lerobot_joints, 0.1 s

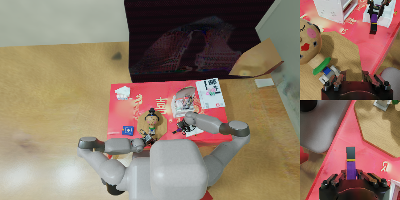R joints 7 38 -84 91 3 -10 -45, 356 -219 80, -7 16 -98, 90 44 0, 22. L joints 18 -47 76 -108 -60 19 -27, 304 -4 87, 35 -49 -80, -82 -58 -1, 36. Camera 37 33 1491, 41 0 -91, -3 -100 -2
{"right_j1.pos": 6.6, "right_j2.pos": 38.5, "right_j3.pos": -83.6, "right_j4.pos": 90.8, "right_j5.pos": 3.5, "right_j6.pos": -10.5, "right_j7.pos": -44.9, "right_grip.pos": 25, "left_j1.pos": 17.8, "left_j2.pos": -46.7, "left_j3.pos": 75.9, "left_j4.pos": -107.9, "left_j5.pos": -59.7, "left_j6.pos": 18.5, "left_j7.pos": -27.4, "left_grip.pos": 41}

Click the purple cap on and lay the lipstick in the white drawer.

{"right_j1.pos": 6.1, "right_j2.pos": 34.4, "right_j3.pos": -82.6, "right_j4.pos": 89.5, "right_j5.pos": 3.0, "right_j6.pos": -8.0, "right_j7.pos": -45.3, "right_grip.pos": 9, "left_j1.pos": 17.8, "left_j2.pos": -46.7, "left_j3.pos": 75.9, "left_j4.pos": -107.9, "left_j5.pos": -59.7, "left_j6.pos": 18.5, "left_j7.pos": -27.4, "left_grip.pos": 42}
